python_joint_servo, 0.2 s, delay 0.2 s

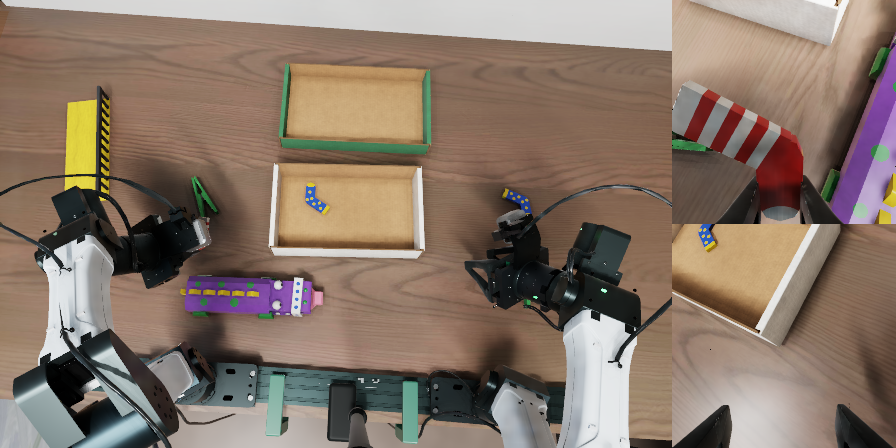R joints -18 58 37 -51 -41 -38, 219 -210 139, 44 54 -72, 51 -81 -30, 48. L joints 32 75 42 -54 35 98, 219 276 105, 34 -47 -81, -89 -44 -12, 18. Camera 10 23 925, 31 1 -95, 6 -100 1
right.servo_j([-0.322, 1.018, 0.654, -0.895, -0.711, -0.670])
right.gripper.move(0.048)
left.servo_j([0.555, 1.317, 0.728, -0.943, 0.611, 1.716])
left.gripper.move(0.018)

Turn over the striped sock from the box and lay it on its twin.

right.servo_j([-0.370, 0.934, 0.583, -0.886, -0.534, -0.533])
right.gripper.move(0.049)
left.servo_j([0.640, 1.391, 0.837, -0.993, 0.409, 1.691])
left.gripper.move(0.000)
